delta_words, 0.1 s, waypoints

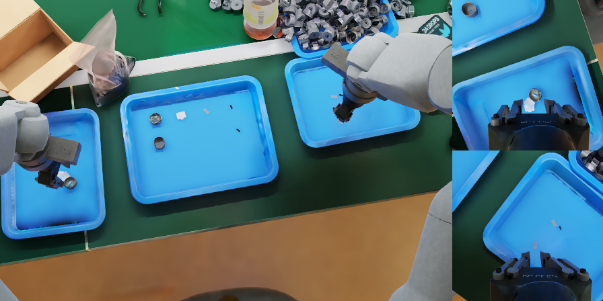R 265 1194 436, 2 100 4, 65 -4 76, 18. L -351 1192 298, 0 100 -1, -20 -1 -98, 39. Camera 1250, 0 96 28, 100 0 0

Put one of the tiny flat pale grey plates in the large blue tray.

R right 5 down 11 away 1 tipaway 0 open 1 L left 10 down 16 near 4 cw 3 open 1
